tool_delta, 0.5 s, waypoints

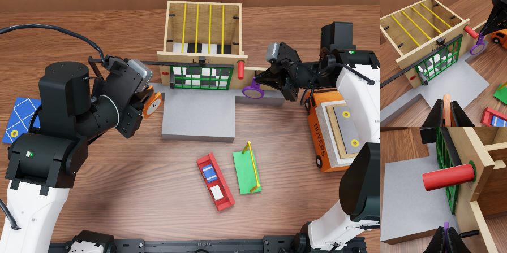R 169 708 371, -80 56 21, 26 0 96, 4. L -87 563 265, 56 55 62, 74 0 -67, 4. Camera 893, 0 94 33, 100 0 0

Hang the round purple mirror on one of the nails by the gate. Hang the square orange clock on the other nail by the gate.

R504499497501505500496 L499501500500500500496
